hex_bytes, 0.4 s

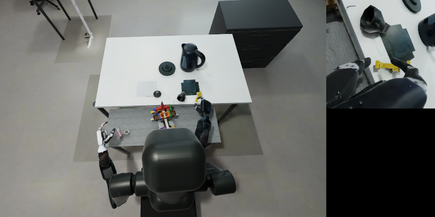R 233 998 491, -35 66 66, 35 -56 75, 32, tips -1 97 168, -3 151 182, -10 98 117, -31 99 119, -48 100 120. L -359 932 282, 69 -2 73, -67 -42 62, 52, tips -7 102 160, -6 177 167, 8 110 110, 33 113 109, 41 114 111. Camera 1092, -1 92 40, 100 2 0

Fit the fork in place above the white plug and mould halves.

7009CC86860E5BA775A8680080080080080080080080080080080080080080080080080080080080080070B800800800800800800800800800800800800800800800
